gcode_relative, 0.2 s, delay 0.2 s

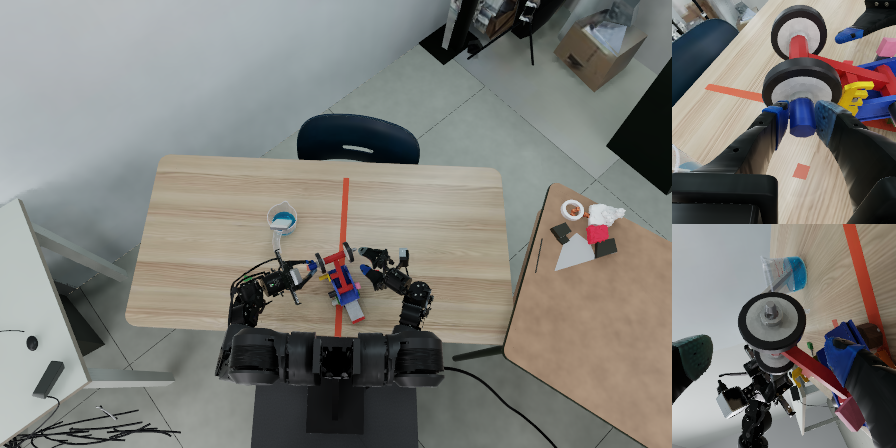R 292 -69 129, 58 77 -26, -28 -10 -95, 82. L 269 78 125, 47 -84 -27, -86 -38 -34, 17. Camera -41 -6 1324, 35 1 -94, 2 -100 -1

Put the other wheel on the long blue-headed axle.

T1 G91 G1 X0.0 Y0.0 Z0.0 A0.0 B0.0 C0.0 S82.5
T2 G91 G1 X0.8 Y1.1 Z0.5 A0.4 B0.2 C0.1 S32.5
